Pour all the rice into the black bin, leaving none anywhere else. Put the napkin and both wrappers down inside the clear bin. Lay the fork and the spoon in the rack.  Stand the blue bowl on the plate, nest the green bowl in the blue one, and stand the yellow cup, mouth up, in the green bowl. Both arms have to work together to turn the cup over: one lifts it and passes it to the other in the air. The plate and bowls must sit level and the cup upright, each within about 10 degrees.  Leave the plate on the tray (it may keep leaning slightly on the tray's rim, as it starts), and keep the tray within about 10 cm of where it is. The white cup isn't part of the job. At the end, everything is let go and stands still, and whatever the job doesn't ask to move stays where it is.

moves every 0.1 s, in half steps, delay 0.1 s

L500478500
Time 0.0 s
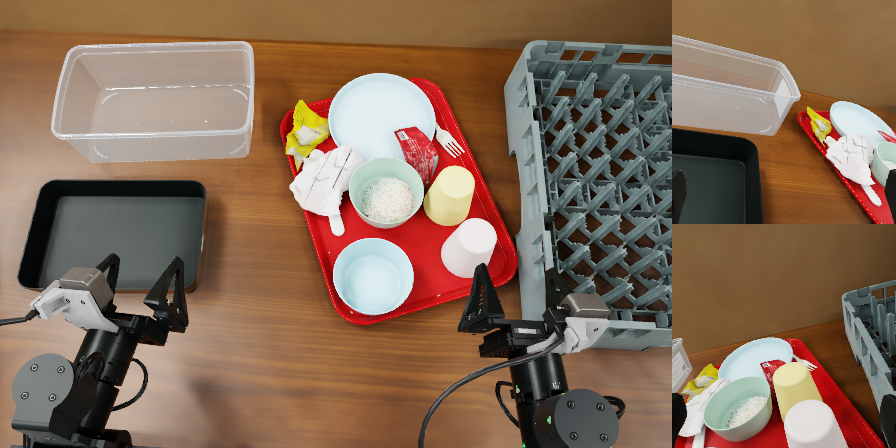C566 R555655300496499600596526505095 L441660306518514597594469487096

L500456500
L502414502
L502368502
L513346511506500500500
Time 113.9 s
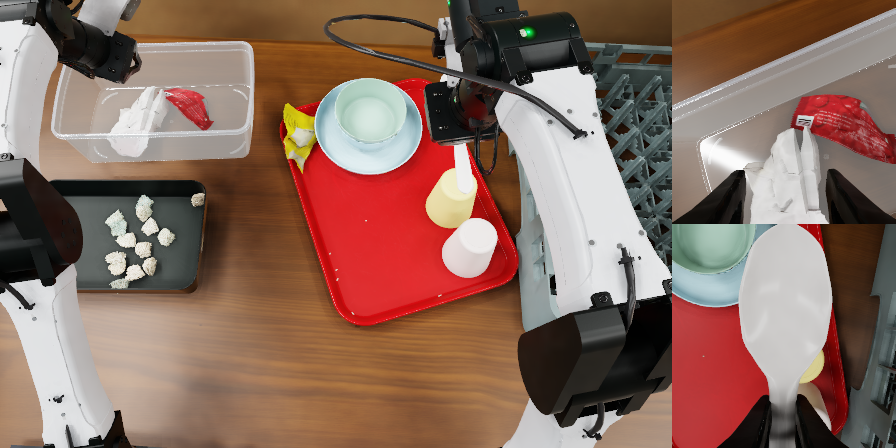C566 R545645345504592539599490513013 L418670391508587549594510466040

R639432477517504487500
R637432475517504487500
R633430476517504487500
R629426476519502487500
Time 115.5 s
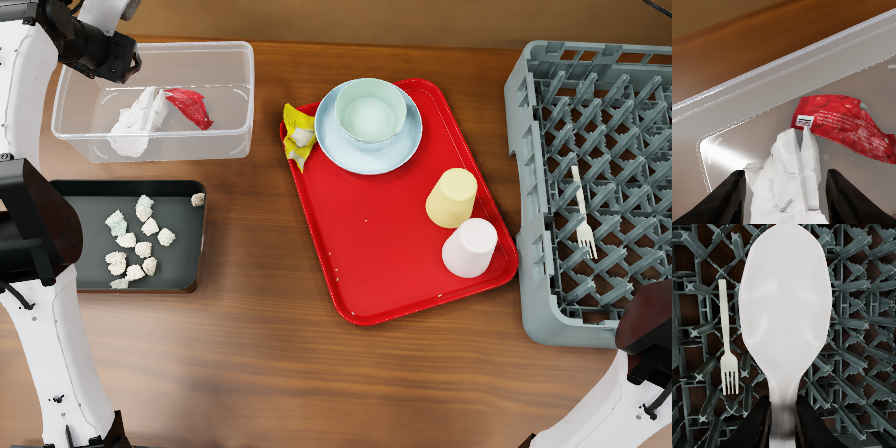C566 R611648337513596526599488496013 L418670391508587549594510466040

R504594496471496520500
R504586498473496520500
R506558498483498513500
R506534502493498508500
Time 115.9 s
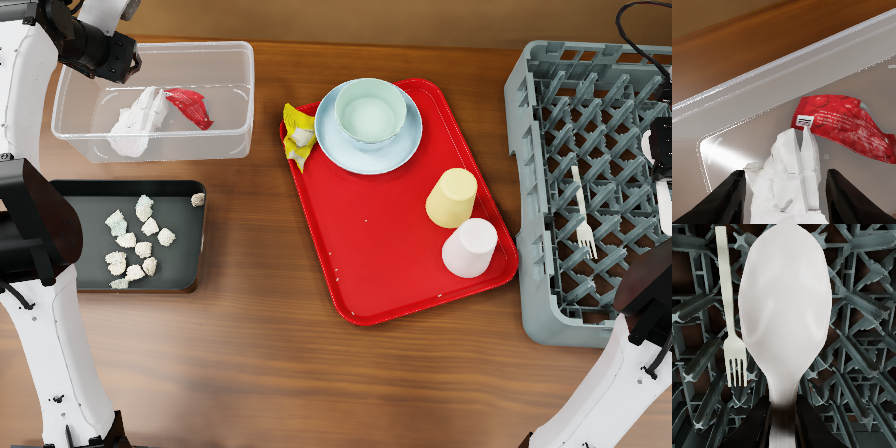C566 R610666336502600505600499497013 L418670391508587549594510466040

R506504500
R506486502
R506482500506498502500
R506484500506498502500
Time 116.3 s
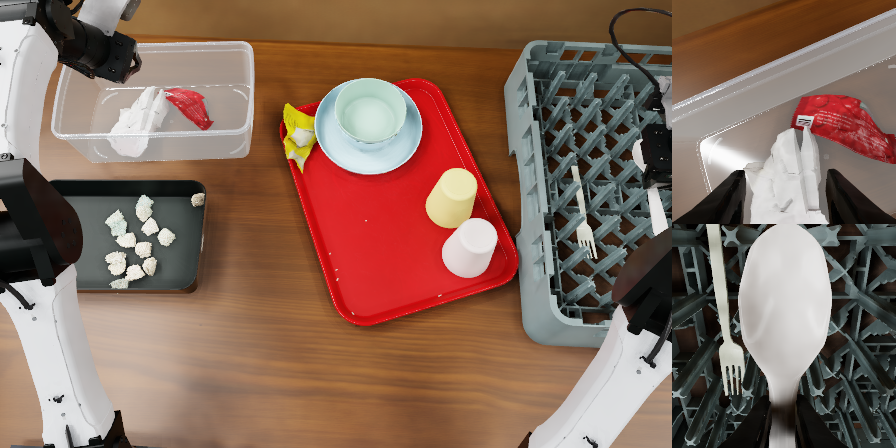C566 R611668337501600504600499497013 L418670391508587549594510466040

R506488500
R506490498
R504490500
R502492498
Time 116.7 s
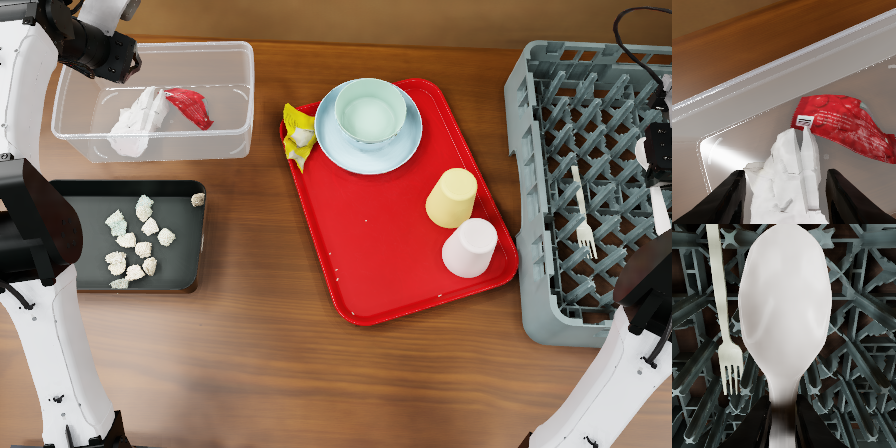C566 R611668336500600505600500498013 L418670391508587549594510466040

R500492500
R498492500
R500492500
R500492500
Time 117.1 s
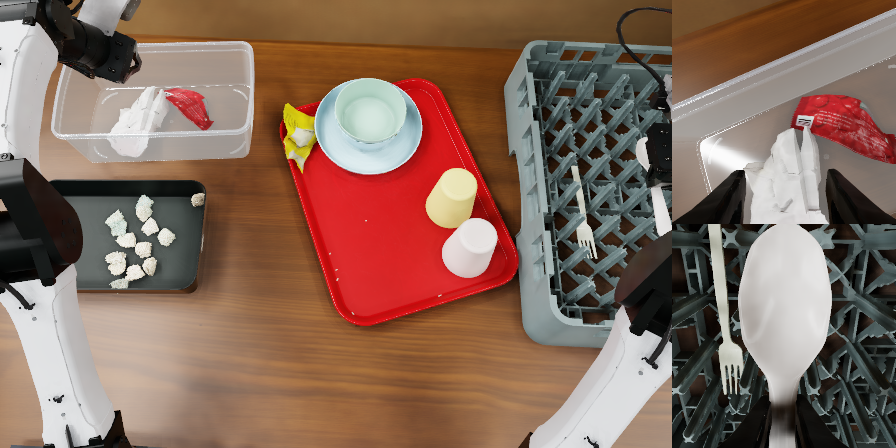C566 R611668337499600505600501498013 L418670391508587549594510466040

R500492500
R500494500
R500494500
R500494500
R500494500
R500494500
R500494500
R500494500
R500494500
R500496500
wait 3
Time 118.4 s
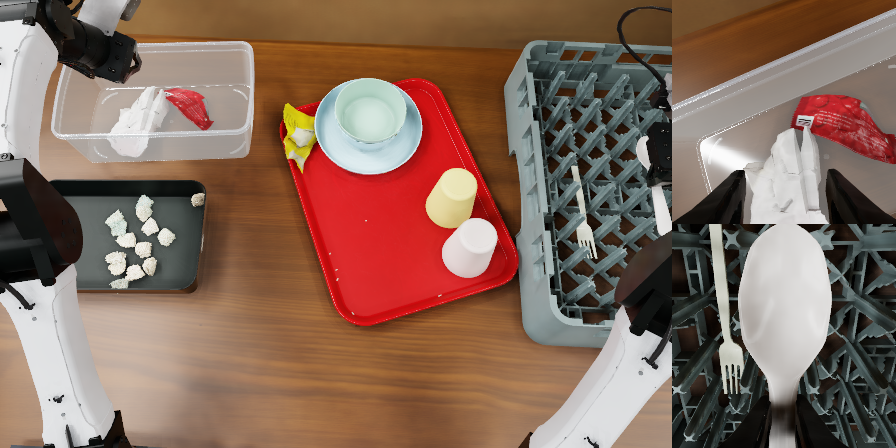C566 R611667337500600506600500498013 L418670391508587549594510466040

hold
hold
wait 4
R498518496
R496532496
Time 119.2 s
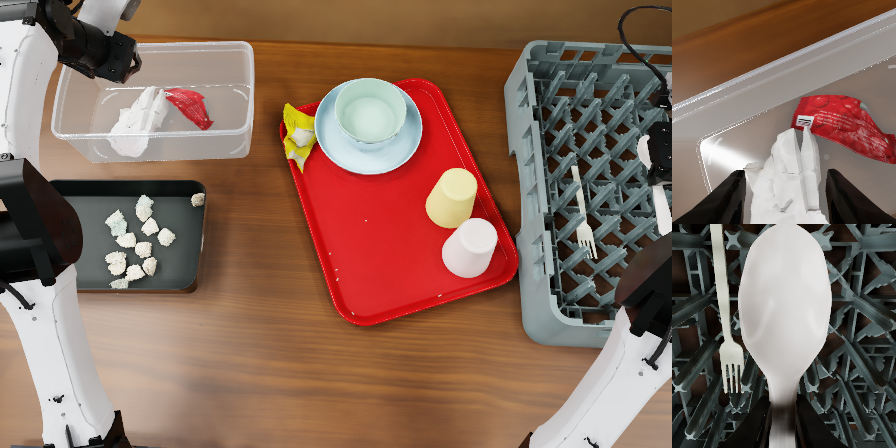C566 R611667336500600506600500498013 L418670391508587549594510466040

R496548496
R494554494496498502500
R494558494
R496556498
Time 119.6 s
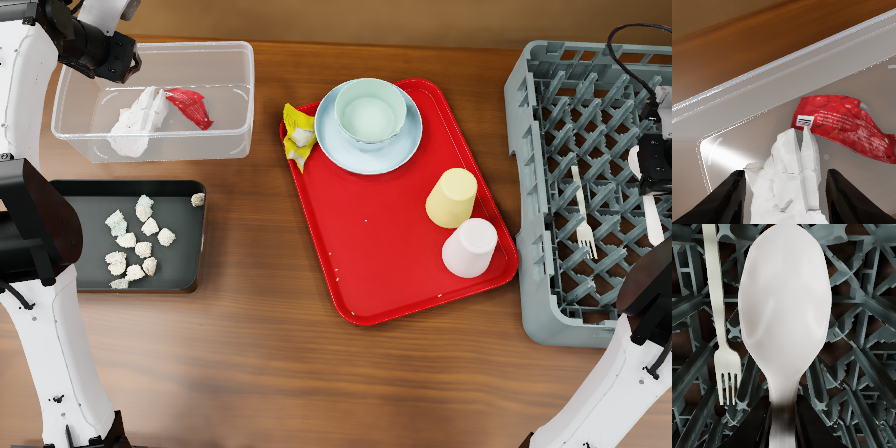C566 R610675335499600505600501498013 L418670391508587549594510466040

R496556498
R498554498
R496548498
R496542498
